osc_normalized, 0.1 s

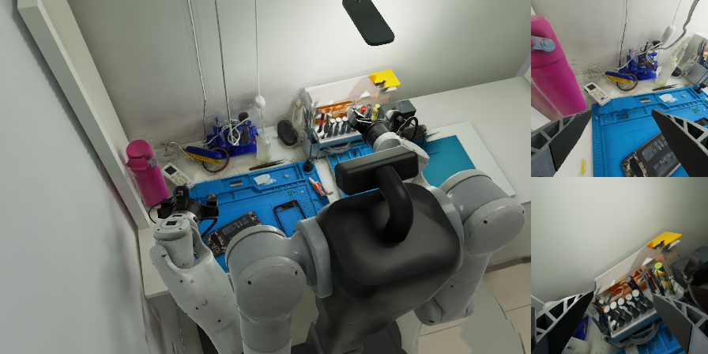R 448 -220 222, 93 -5 -36, -24 -82 -52, 80. L 355 287 177, 77 -25 -58, -28 -96 5, 80. Camera -252 271 1168, 52 -15 -84, -28 -96 0

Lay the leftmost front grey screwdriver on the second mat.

[-0.004, 0.016, 0.001, 0.020, 0.009, -0.003, -1.00, 0.000, 0.000, 0.000, 0.000, 0.000, 0.000, -1.00]
